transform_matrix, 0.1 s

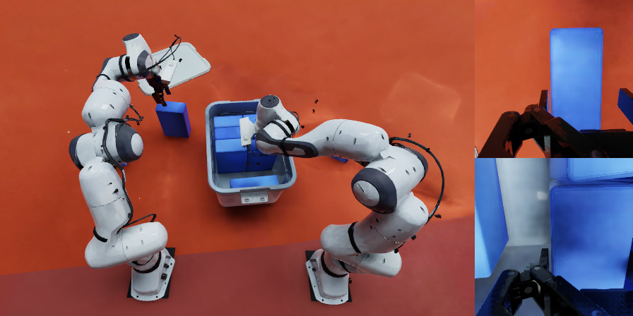R 489 -91 209, 9 -3 -100, 99 11 8, 77. L 719 387 272, -2 -21 -98, -100 9 0, 77. Camera -179 42 1210, 52 -1 -86, 2 -100 3
right matrix: -0.105 0.991 0.086 0.489 0.994 0.108 -0.028 -0.091 -0.037 0.082 -0.996 0.209; gripper: 0.077
left matrix: -0.085 -0.996 -0.018 0.719 -0.975 0.086 -0.206 0.387 0.207 0.000 -0.978 0.272; gripper: 0.077

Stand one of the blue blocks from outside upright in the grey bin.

right matrix: -0.106 0.991 0.083 0.488 0.993 0.109 -0.033 -0.091 -0.042 0.079 -0.996 0.220; gripper: 0.086
left matrix: -0.085 -0.996 -0.017 0.719 -0.975 0.087 -0.207 0.387 0.207 -0.001 -0.978 0.272
